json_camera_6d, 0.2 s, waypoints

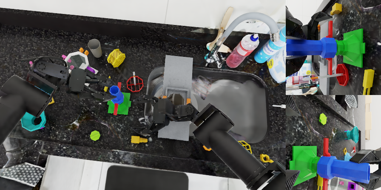R -52 81 860, -90 6 42, 8 -95 31, 103. L -108 -11 775, 86 25 45, 11 -94 32, 34. Camera 884, 0 -31 -95
{"right": {"position": [-0.052, 0.081, 0.860], "rotation": [-0.418, -0.311, -0.853, 0.077, -0.948, 0.308], "gripper": 0.103}, "left": {"position": [-0.108, -0.011, 0.775], "rotation": [-0.507, 0.224, 0.833, 0.105, -0.942, 0.317], "gripper": 0.034}}

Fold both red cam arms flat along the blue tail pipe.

{"right": {"position": [-0.052, 0.081, 0.860], "rotation": [-0.420, -0.311, -0.853, 0.077, -0.948, 0.308], "gripper": 0.103}, "left": {"position": [-0.108, -0.011, 0.775], "rotation": [-0.505, 0.222, 0.834, 0.106, -0.943, 0.316], "gripper": 0.019}}
